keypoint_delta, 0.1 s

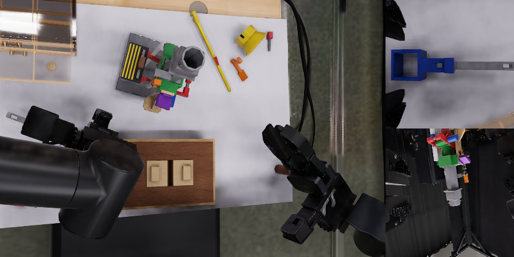R 365 612 22, -71 -19 67, 20 -98 -7, 16. L 18 819 -3, -9 99 4, 36 0 93, 74. Camera 876, 30 95 4, 95 -30 0

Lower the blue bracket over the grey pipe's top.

R500500500500500500500500500 L498508501498501495501500504
